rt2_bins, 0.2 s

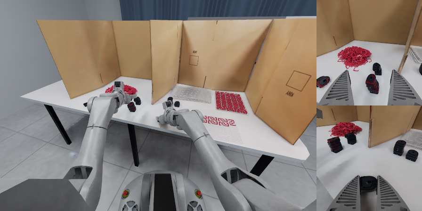R 459 8 23, 76 27 -58, 34 -94 0, 48. L 521 238 157, 91 2 -41, 2 -100 -1, 118. Base. Camera -238 26 576, 84 0 -55, 0 -100 0

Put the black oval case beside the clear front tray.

0 128 128 128 128 128 128 173 128 128 128 128 128 128 2 128 128 128
